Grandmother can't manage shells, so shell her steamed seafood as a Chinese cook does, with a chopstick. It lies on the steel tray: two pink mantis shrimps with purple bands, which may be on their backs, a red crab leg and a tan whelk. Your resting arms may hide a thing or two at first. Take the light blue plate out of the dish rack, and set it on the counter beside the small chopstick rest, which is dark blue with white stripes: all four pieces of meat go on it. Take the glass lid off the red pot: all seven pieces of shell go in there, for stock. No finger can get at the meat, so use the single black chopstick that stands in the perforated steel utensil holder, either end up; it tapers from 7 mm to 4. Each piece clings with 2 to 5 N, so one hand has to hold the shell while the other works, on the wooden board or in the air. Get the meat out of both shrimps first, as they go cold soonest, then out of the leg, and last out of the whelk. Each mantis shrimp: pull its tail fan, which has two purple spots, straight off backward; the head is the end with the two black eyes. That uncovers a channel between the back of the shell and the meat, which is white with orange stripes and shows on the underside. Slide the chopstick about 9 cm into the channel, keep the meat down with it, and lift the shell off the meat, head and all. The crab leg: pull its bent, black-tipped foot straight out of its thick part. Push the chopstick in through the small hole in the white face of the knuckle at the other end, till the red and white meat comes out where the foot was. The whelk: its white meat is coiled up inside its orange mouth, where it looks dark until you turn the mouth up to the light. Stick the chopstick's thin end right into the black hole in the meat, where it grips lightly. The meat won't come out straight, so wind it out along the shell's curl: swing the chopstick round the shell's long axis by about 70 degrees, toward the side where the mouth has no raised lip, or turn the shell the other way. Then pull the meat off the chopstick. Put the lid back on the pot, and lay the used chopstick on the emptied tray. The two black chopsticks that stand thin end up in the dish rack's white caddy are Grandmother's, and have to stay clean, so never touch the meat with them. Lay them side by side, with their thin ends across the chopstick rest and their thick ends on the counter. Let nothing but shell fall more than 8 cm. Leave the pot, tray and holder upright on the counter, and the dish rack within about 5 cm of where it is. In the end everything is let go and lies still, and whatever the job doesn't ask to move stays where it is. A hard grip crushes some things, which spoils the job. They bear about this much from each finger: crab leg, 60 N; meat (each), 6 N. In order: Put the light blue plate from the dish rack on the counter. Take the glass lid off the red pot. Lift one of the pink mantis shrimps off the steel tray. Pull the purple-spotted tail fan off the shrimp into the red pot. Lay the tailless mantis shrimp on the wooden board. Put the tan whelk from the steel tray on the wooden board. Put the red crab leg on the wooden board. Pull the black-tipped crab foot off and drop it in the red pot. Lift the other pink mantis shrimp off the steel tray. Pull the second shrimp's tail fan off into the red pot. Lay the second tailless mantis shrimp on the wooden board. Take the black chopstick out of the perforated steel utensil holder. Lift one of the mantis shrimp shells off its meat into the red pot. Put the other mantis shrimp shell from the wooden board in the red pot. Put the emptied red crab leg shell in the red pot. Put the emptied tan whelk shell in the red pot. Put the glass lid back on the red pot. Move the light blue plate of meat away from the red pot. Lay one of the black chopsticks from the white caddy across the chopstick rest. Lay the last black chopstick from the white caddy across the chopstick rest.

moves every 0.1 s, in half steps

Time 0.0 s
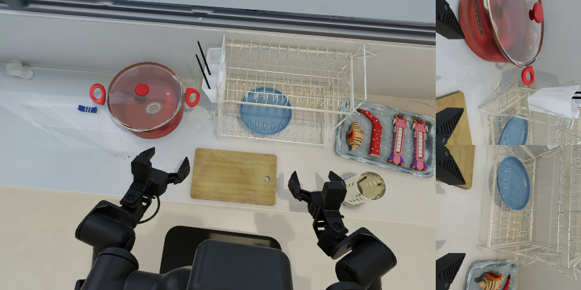C573 R576725295501560580600499500108e593703168 L463726312527557577595496470108e420712188

R497500518500504506491 L491482504505506497494
R494500534500510513491 L481466509510510495494
R491496566501516523474 L454444522515516492483
R485494587501522532477 L443430529516520488485e430470513
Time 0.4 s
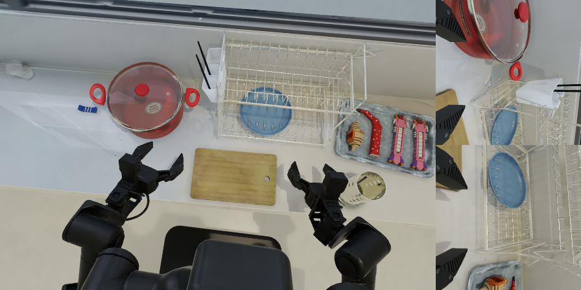C573 R575726303501561579599510491092e587710178 L460717314540549578591492459098e414709190

R483490614503528538460e448548622 L419424557514516496473e419478556
R477490629506530543468e456532623 L412426574510516501479
R480494617503526538460 L411432599502508507486
R476494603502522536472 L414450610494502513495
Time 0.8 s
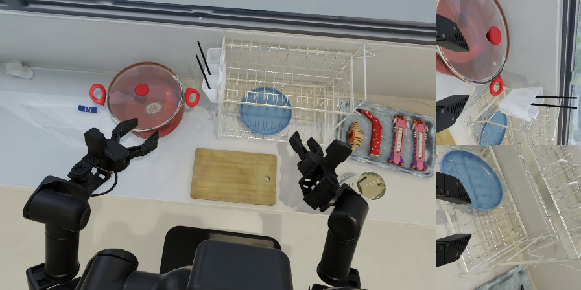C573 R572726325501560580589536472047e577717199 L445704329547548574586494450075e399704208

R483492578502518528474e483502564 L430462611491496516500
R488494557503514520485e509496540 L445480601487494515500
R494500527500506508491 L464490575488496511500
R495500509 L472492554491496510500
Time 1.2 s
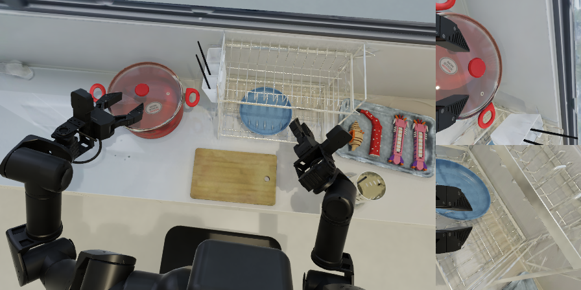C573 R570725335500559581581547465027e575717208 L434700347539558572588499453075e390696231

Re524496497 L488498526494498505500e479468527
Re524496495 L497498510e486480504
L498504501
R498502499 L500504500
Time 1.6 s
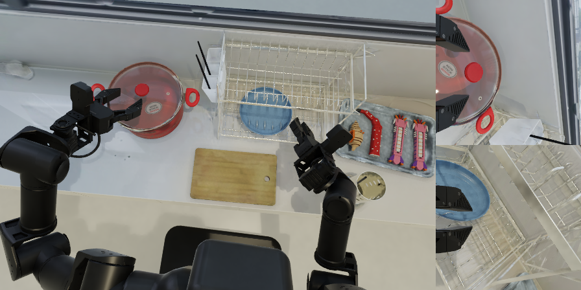C573 R570725335500559581581547466027e578716208 L433700349538559571588500453075e388692234

hold
hold
hold
hold
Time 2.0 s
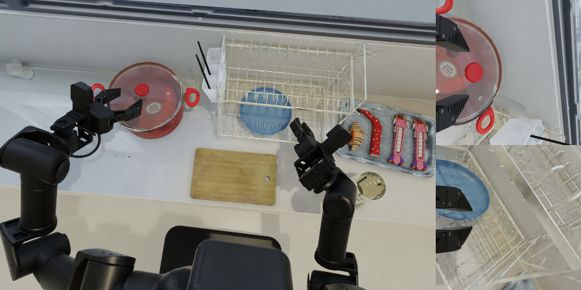C573 R570725335500559580581547465027e578716208 L433700349538559571588500453075e388692234

hold
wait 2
R499512512 L505510512
R498524527 L511522526
R493542544e527492516 L521536542
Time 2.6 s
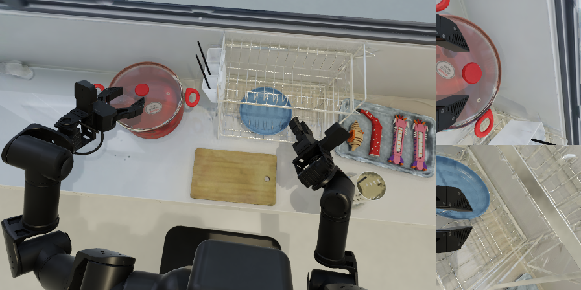C573 R570729339500559580581547465027e578716209 L435703352538559571589500454075e389692235

R489554553e531490524 L527544552
R485554535 L525540543e507496525
R480544519 L521532533e506496521
R487522509502498501474 L511516518500502500460
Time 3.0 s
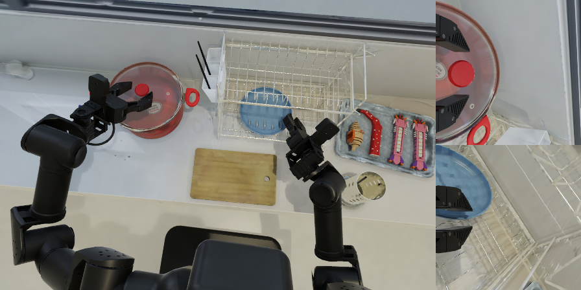C573 R568738345500559580581547465023e581715212 L439710360538559571588500453071e390692240

R493506504500498500474e525492501 L505506506500500500460
R502498501500500500482e533490501 L500498500500500500460
R502498501501500498495 L500498500500500500477
R499500502501500498495 L500498500500500500479
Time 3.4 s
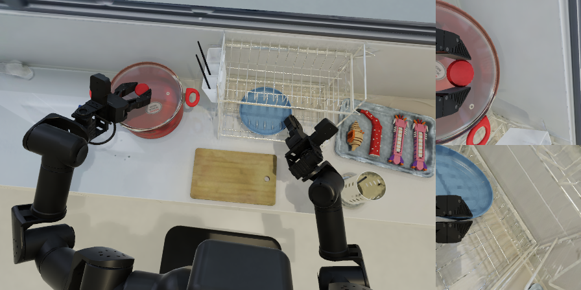C573 R567738345500559581581547465007e585714212 L439710361538559571588500453048e390692240

R499500502500500500495 L500498500500500500479
R499484502501500502495e520492504 L500486500500500500479
R498470499503500505495e526490505 L502474501
R501452502505500506495 L501456502
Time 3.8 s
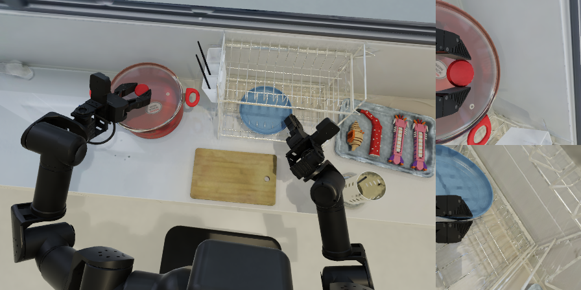C573 R567735345499559581580549466007e587713212 L439710360538561570588499453048e390691242

R501444502505500506495 L501438504
R503446503505500506495 L498434508506500500490
R503452505505500506495 L498444508506500500490
R503472503 L498464506
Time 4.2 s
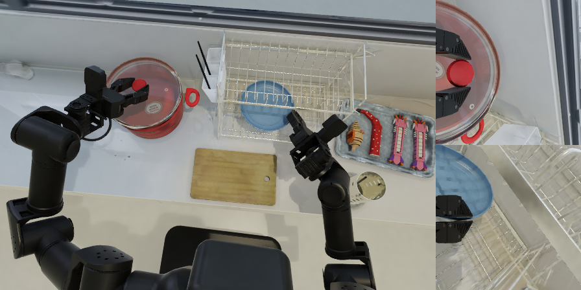C573 R567727345496557582578553467007e588713214 L439702360538561570588499453048e390689245

R503486503 L500476506e491490502
L499484504e492490498
L498488506
L499492504
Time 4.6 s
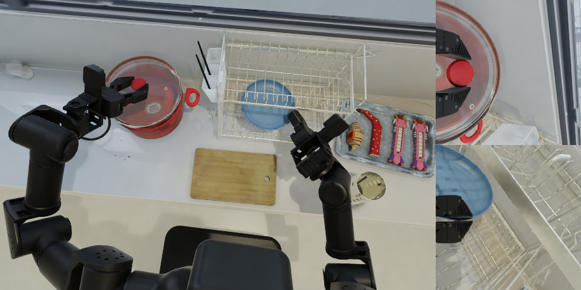C573 R567726345496557582578553467006e588712214 L439701360538560570588500453048e389688245

L501488504
L501490502
L499492502
L499494502
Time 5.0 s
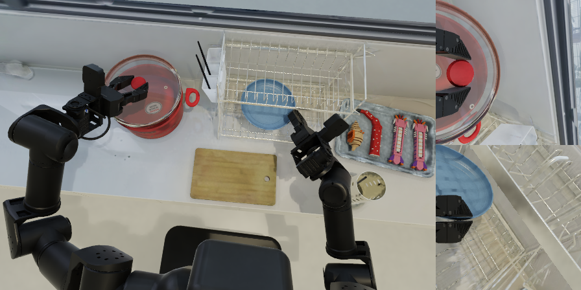C573 R567726345496557582578553467006e589712214 L439700361538560571588500453048e389688245

hold
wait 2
R495498482501498498495 L489496486502496499490
R490496462499496498495 L479494473504490499490
R485496429497492495495 L460496451504482499490
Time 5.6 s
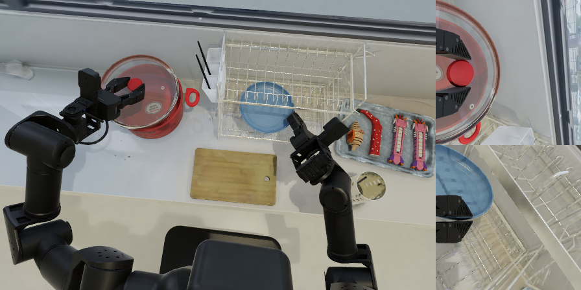C573 R565724340495557582580552469006e590712210 L436698357534558574591501458048e390691240

R483494409496490493495 L448498435505478497490e500536423
R470494395496484493495 L435492423507474496490e501536402
R461494391496480493495 L427492416509472498490
R447496395492474491495 L425494414507470498490
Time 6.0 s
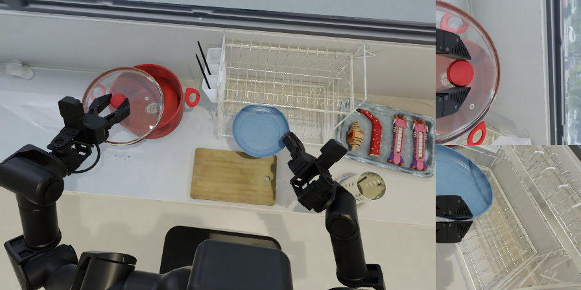C573 R558722320488559580585547478006e595711197 L423696342521552582597500475048e392699223

R432496405492468491495 L427494416507470498490
R416496423492460491495 L421494421507466498490e527522400
R406498435492456493495 L416498423505462497490e524512403
R397498453492452493495 L408510438499456498490
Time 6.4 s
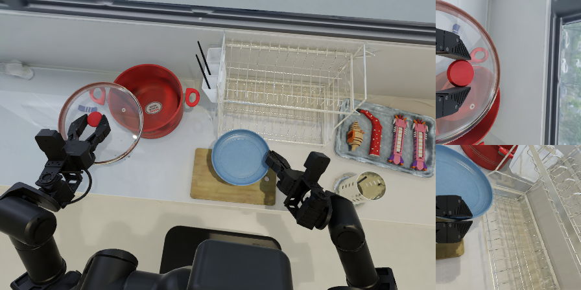C573 R540721305469565569590543501006e601707197 L407695327500549587600499500048e398704206

R394498465491452495495 L406512450494452498490
R392500479495454496495 L415514471492454498490e503498484
R389502488497456497495 L418516487490454497490e477478481
R383508501498460499495 L432532497486460498490
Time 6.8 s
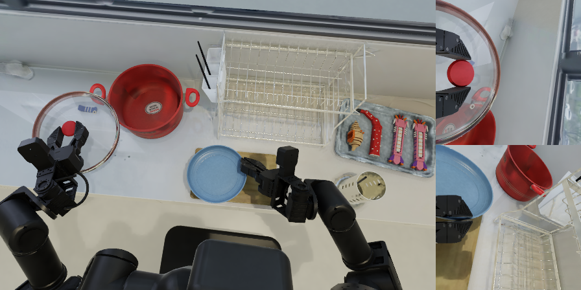C573 R518722300451569553587541527006e600707212 L389696321471553580594498535048e400705204

R382510513499464502495 L446534507484466497490
R386516527503468505495 L461526512488474497490
R389518536505472506495 L473520513490482497490
R394524542505478506495e433506559 L490514505494492498490e482486505
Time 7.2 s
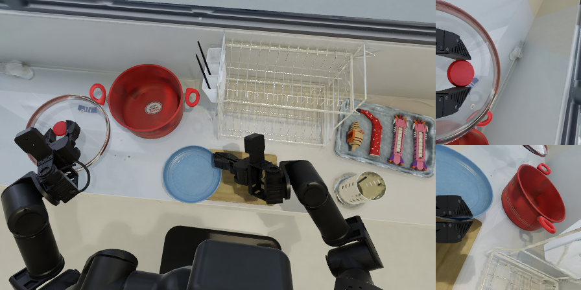C573 R496725306438566543578543546006e590708228 L381700323459558570586499551048e396703208

R393524544504478507495e438500557 L499508504e485486494
R400524542504480507495 L502508499
R409522542505482506495 L504506499
R426516531503486505495 L504506499
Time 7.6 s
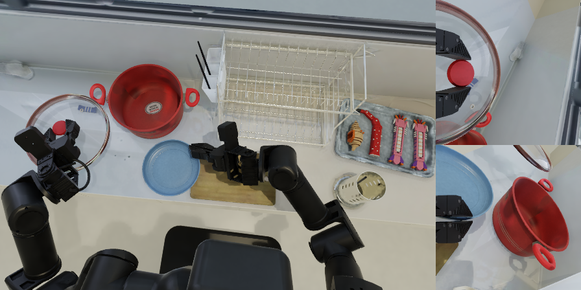C573 R476730314430561536569545557006e579706238 L381700323459559570586499551048e395701207

R448512522503490503495 L502506499
R474506511e500486521 L502504499
R491504502e507490512 Le493492496
Le493492496
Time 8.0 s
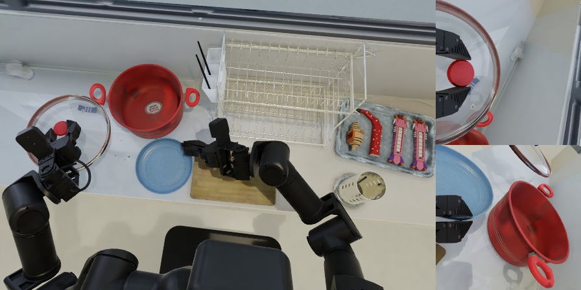C573 R471731316428560535566545560006e578704242 L381701323459559569586500551048e395701207

R502504501
hold
hold
R494518498498506499495 L489510495500502500490
R487536496498512499495 L481522488500506500490
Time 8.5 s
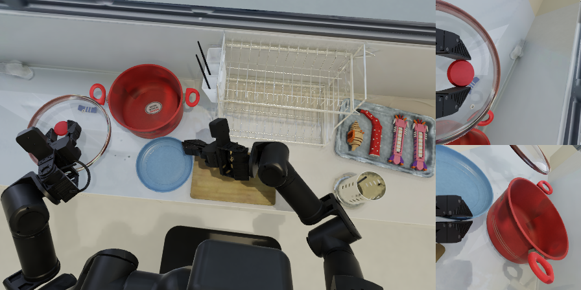C573 R471732317429560538568544558006e577705241 L381702323461559571587500549048e395701205

R481558486498512499495 L466548480498508499490
R480570484498512501495 L461568476498510499490
R487562486498506501495e506510481 L470590481498512499490
R492552485e512500493 L484600489498514499490
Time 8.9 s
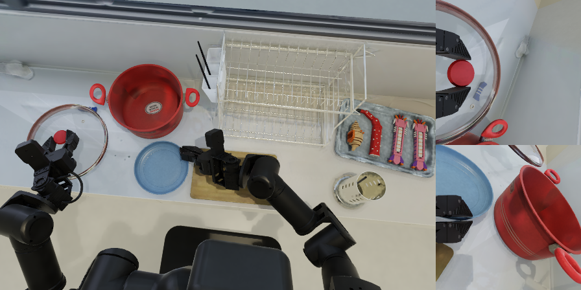C573 R468744315431560542572545553006e576709235 L374716320466558574591500541048e400703195

R499528496499500498515 L503606497499516498490
R501510498501500498515 L511610499496514499490
R498500499500500500512 L511598499496510499490
R499502498500500500505 L509582498499506498490
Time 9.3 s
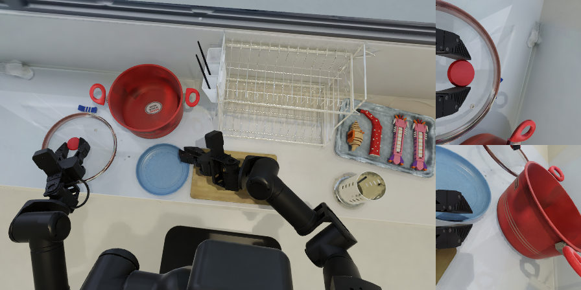C573 R468746315432560542572545553019e577708236 L376735321473559576595500533048e402701188

Re514490510 L502560499
Re515490513 L501548496
R504504501 L501524498500500500528
L501510498500500500528
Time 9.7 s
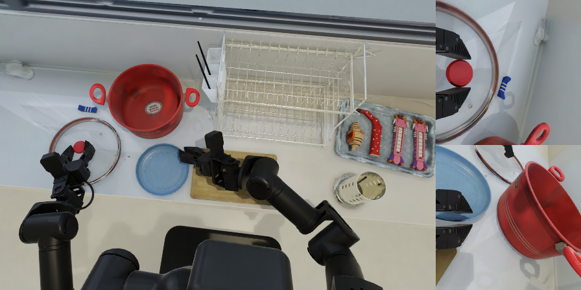C573 R468746315432560542572545553020e578707237 L376741321474559577595500532057e403701187

L501504498500500500523
L499508496498500499510
L501510496
Re513490512 L501510496
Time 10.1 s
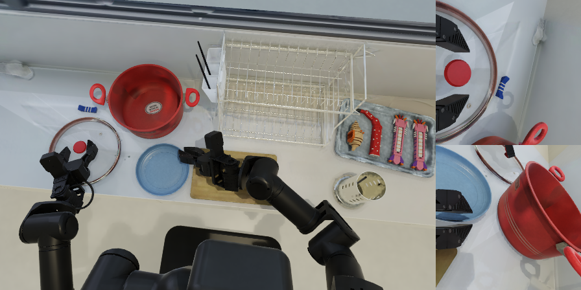C573 R468746315432560542572545553020e578707237 L376741321474558577595500532073e403701187

Re513490512 L499508496
L499506496
L499504498
hold
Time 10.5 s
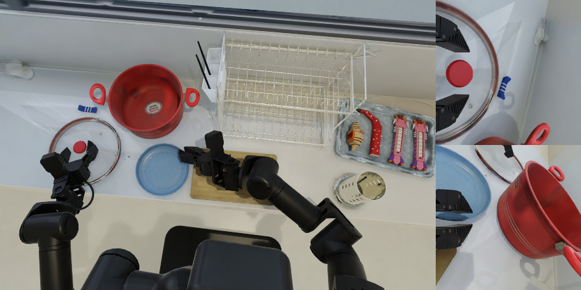C573 R468746315432560542572545553020e580706238 L376742321474559577595500532074e403701187

hold
hold
hold
hold
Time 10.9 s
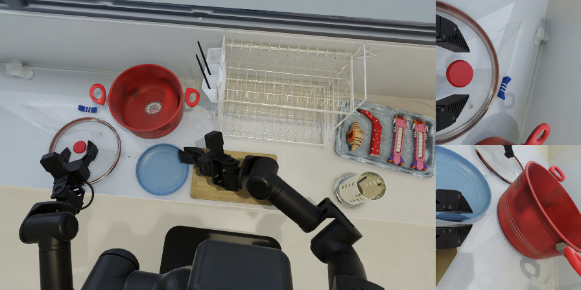C573 R468746315432560542572545553020e580706238 L376742321474559577595500532074e403701186

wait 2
R507482504 L505492489
R516466509 L508484479
R547448512497504497500 L508472465
R574442509493506496500 L510466457
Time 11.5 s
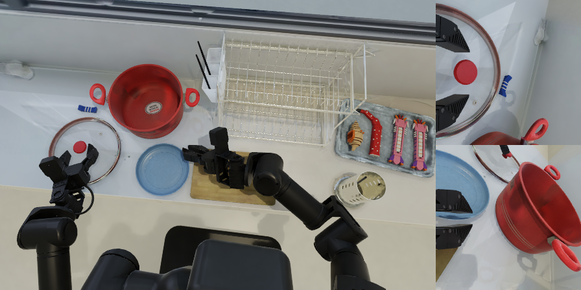C573 R474740315434563541574546550020e584704239 L378739316475559577595499532074e405700182

R605444506492510493508 L509470463
R623452499489512488508 L507474471
R629454494487512488511 L501486484
R629454494489512488507 L498494493
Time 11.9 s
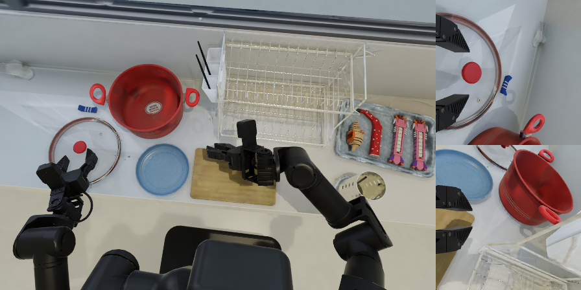C573 R498731314442571539581544539029e596699238 L379735311475559577595500532074e406698178

R632454497489514488509
R633454495487514488506
R631454495487512488509e560458488
R631454495487512486506e558454486
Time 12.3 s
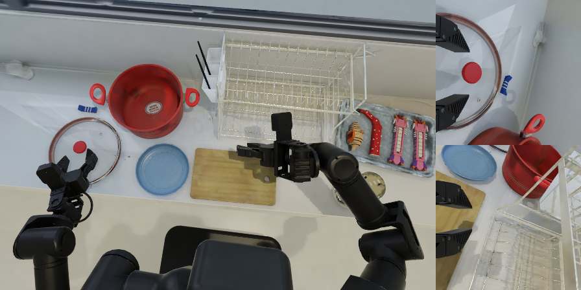C573 R524722311452580535587541527038e610690235 L379735311474559577595500532074e406697177

R630458496489514488509
R634462498489514486506 Le490492497
R638470497489514486509 Le490490497
R637474501494516486506
